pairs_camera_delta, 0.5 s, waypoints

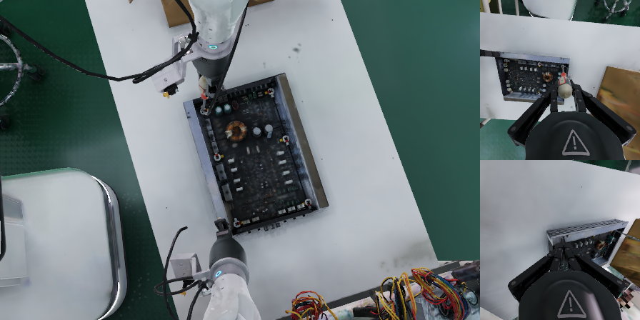R -32 148 1282, -5 -25 97, -26 -93 -26, 0. L -67 -151 1188, -10 20 98, -40 -91 14, 28. Camera 1354, 0 -17 -99

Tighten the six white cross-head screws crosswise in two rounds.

R: position x=-2 y=+2 z=+3 rotation rx=-0.2 ry=-0.1 rz=+0.1 | L: position x=+9 y=+0 z=-31 rotation rx=+0.1 ry=-1.0 rz=-10.4 grip=-28
